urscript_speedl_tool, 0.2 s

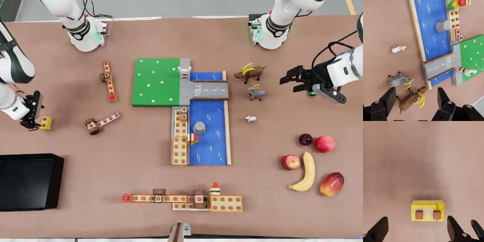R -701 978 369, 1 100 2, 2 2 -100, 89. L 382 715 388, -44 88 19, -85 -47 21, 68. Camera 1047, -2 94 33, 100 2 0

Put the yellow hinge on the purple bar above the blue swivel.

speedl(in_tool([-0.001, 0.003, 0.002, 0.00, 0.01, 0.01]), a=5) # right
rq_move(0) # right
speedl(in_tool([0.000, 0.000, 0.000, 0.00, 0.00, 0.00]), a=5) # left
rq_move(63) # left
